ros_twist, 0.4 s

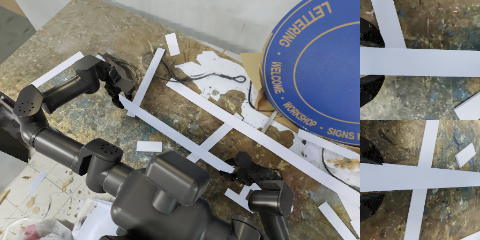R 291 -114 70, 8 64 -76, 99 -11 1, 45. L 353 464 71, -1 -17 -98, -100 9 0, 45. Camera -52 -77 1133, 38 21 -90, 48 -87 0

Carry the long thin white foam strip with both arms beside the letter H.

right_twist: {linear: {x: -0.051, y: -0.019, z: -0.001}, angular: {x: -0.01, y: 0.02, z: -0.01}}
right_gripper: {position: 0.000}
left_twist: {linear: {x: -0.038, y: -0.021, z: 0.000}, angular: {x: -0.02, y: 0.01, z: -0.03}}
left_gripper: {position: 0.000}
